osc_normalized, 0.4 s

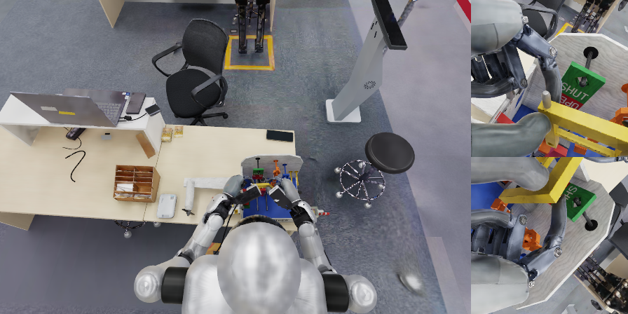R 384 -62 338, 21 86 -47, 96 -10 25, 18, tips 44 129 100, 41 152 116, 15 109 55, -1 115 59, -24 114 57. L 391 -5 311, 21 -75 -62, -96 -6 -26, 9, tips 39 -124 82, 42 -132 123, 17 -105 64, 1 -110 63, -23 -110 63. Camera -19 39 1316, 47 3 -88, 4 -100 -1

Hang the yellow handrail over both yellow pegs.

[0.010, 0.005, -0.005, -0.002, -0.007, -0.001, 1.00, -0.012, 0.024, -0.033, -0.004, -0.036, -0.008, 0.000, 0.000, 0.000, 0.000, 0.000, 0.000, 0.000, 0.000, 0.000, -0.001, -0.002, 0.004, 0.000, 0.000, 0.000, 1.00, 0.000, 0.000, 0.000, 0.000, 0.000, 0.000, 0.000, 0.000, 0.000, 0.000, 0.000, 0.000, 0.000, 0.000, 0.000]
